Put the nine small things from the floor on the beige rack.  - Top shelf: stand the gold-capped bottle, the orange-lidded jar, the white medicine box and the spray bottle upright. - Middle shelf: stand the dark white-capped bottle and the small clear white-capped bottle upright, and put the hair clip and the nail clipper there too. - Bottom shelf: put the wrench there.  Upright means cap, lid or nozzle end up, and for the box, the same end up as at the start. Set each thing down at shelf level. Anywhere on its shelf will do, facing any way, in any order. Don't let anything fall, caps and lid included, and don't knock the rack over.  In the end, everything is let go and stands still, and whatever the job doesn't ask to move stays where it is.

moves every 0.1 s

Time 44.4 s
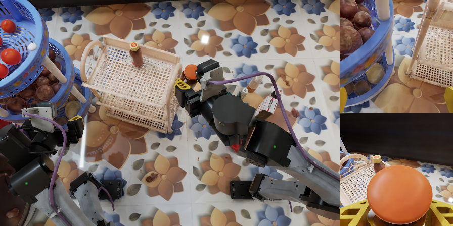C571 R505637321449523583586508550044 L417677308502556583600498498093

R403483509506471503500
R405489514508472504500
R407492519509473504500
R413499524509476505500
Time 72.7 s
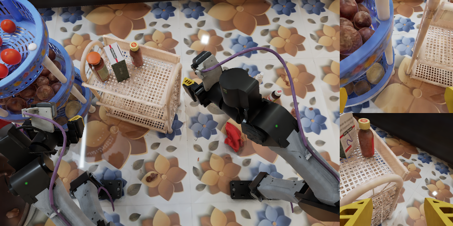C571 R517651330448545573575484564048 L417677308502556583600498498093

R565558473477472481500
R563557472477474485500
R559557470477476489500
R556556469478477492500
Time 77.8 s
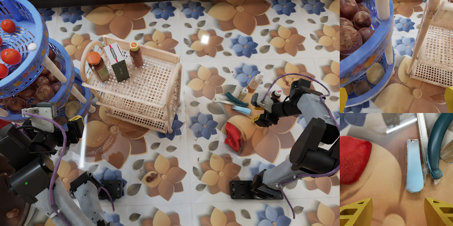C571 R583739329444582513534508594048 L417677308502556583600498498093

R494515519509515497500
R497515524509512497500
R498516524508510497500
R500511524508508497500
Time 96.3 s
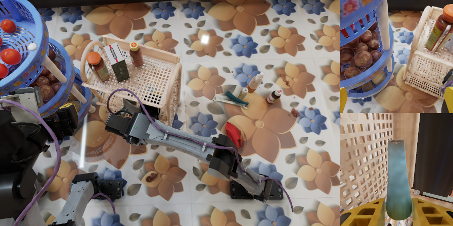C571 R487701334527539588510408538022 L423647304492556582599498511093

R498501500 L495500500500497501500
L495500500499497501500
L496500500
L496500500
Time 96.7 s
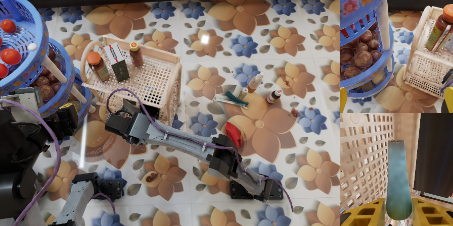C571 R487701334527540588510408538022 L423647304492556582599498511093

L495500500
R500500500500500500514 L495500500499497501500
R500500500500500500509 L495500500
R500500500500500500505 L496500500
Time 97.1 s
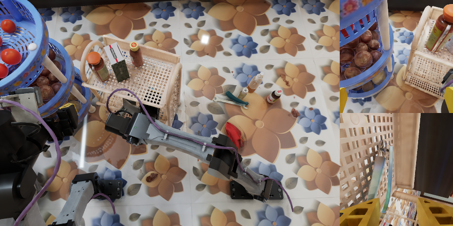C571 R487701334527540588511408538032 L423647304492556582599498511093

L496500500
L496500500
L495500500500497501500
L495500500499497501500
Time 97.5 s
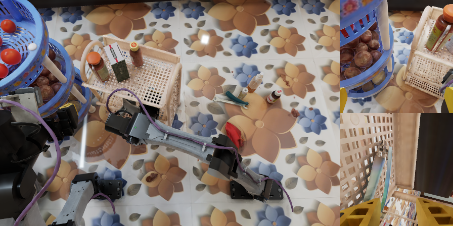C571 R487701334527540588511408538032 L423647304492556582599498511093

L495500500499497501500
L496500500
L496500500
L495500500499497501500
R501500500500500499495 L495500500500497501500
R501500500500500499495 L495500500499497501500
R501500500500500500490 L496500500
R501500500500500500490 L496500500
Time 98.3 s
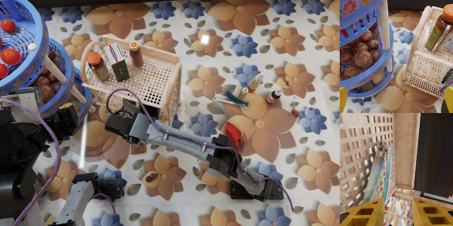C571 R487701334527540588511408538022 L423647304492556582599498511093

R501500500500500499490 L495500500500497501500
R501500500500500499490 L495500500500497501500
R501500500500500500492 L495500500499497501500
L496500500
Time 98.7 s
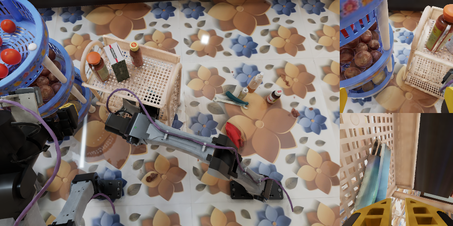C571 R487701334527540588511408538009 L423647304492556582599498511093

L496500500
L495500500
L495500500500497501500
L495500500
L496500500
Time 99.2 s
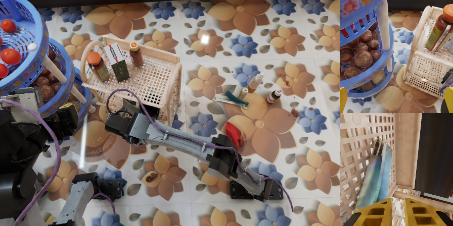C571 R487701334527540588510408538008 L423647304492556582599498511093

L496500500
R501498500 L496500500
R500498500 L495500500
R501498500 L495500500499497501500
R501497500 L496500500
R500497500 L496500500
R500497500 L495500500500497501500
R500497500 L495500500500497501500
R500497500 L495500500499497501500
R500497500 L496500500
R500497500 L496500500
R500497500 L495500500
R500497500 L495500500499497501500
R500497500 L495500500499497501500
R500497500 L496500500
R500497500 L496500500
R500497500 L495500500500497501500
R500497500 L495500500499497501500
R500497500 L495500500499497501500
R500497500 L496500500
R500497500 L496500500
R500497500 L495500500499497500500
R500497500 L495500500500497501500
R500497500 L496500500
R500497500 L496500500
R500497500 L496500500
R494492492504498500500 L496500500
R489486485508496499500 L496500500
R484478476513495498500 L496500500
R480471468518493498500 L496500500
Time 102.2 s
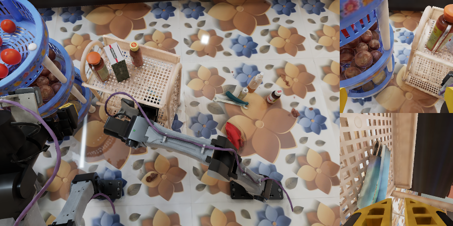C571 R484699331525535590509406534008 L423647304492556582599498511093

R478471462518492499500 L496500500
R480478460517492499500 L496500500
R485482460513492500500 L497500500
R489485458510492501500 L498500500
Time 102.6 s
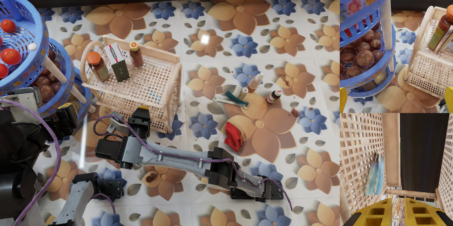C571 R477693319515524596508403523008 L422647304490556582599499513093

R496493455505491506500
R502499452502491511500
R523501460500494516540
R537499470499497524540
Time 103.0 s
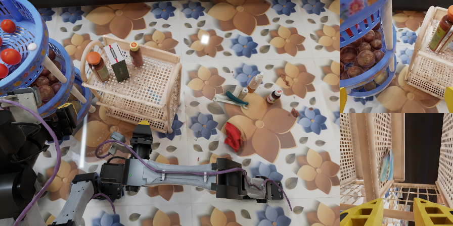C571 R480695306506523597509403522037 L422647304490556582599499513093

R560503486498503528533
R572507497497507532513
R577512507496512536507
R577517512495514539500
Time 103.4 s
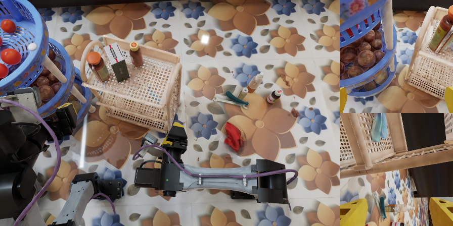C571 R505697305506526596532408523059 L422647304490556582599499513093

R577519522496519541500
R575521526497521541500
R573522528500523542500
R571524527503524543500
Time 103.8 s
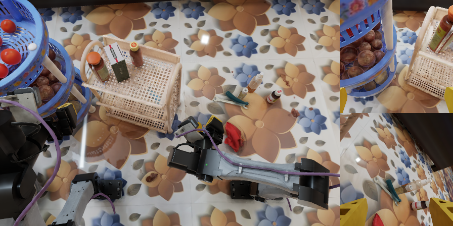C571 R533702314519532593566426512059 L422647304490556582599499513093

R571525524508524544500
R569524523511525545500
R562523523515524543500
R554520524518522541500
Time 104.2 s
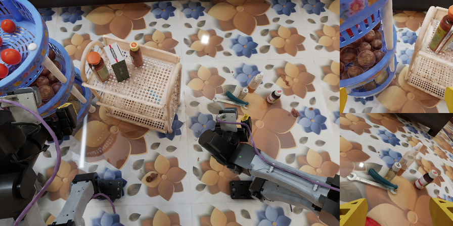C571 R560710321535533588588456481059 L422647304490556582599499513093

R539522531519517536500
R528522539519513532500
R511518545517507525500
R499515548516502519500
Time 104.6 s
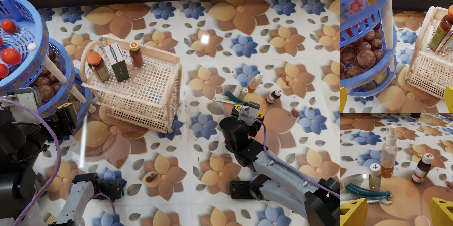C571 R574719331546531583589483457059 L422647304490556582599499513093

R490512545514497514500
R488508541513496511500
R488503532511495509500
R488499525509495507500
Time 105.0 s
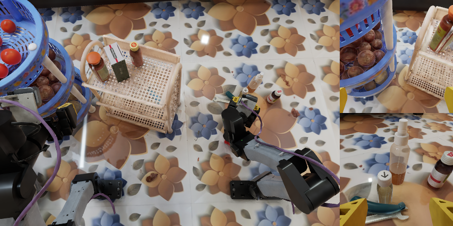C571 R574725341545530584589491455059 L422647304490556582599499513093

R489493518508495506500
R490492513507496505500
R491492510506496504500
R492494508504497503500
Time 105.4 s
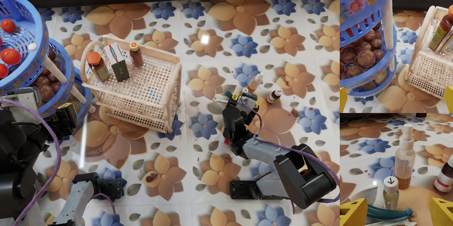C571 R573724343543528586590495456059 L422647304490556582599499513093

R493496507503497502500
R493497506503497502500
R494497506503497502500
R494498506502497502500
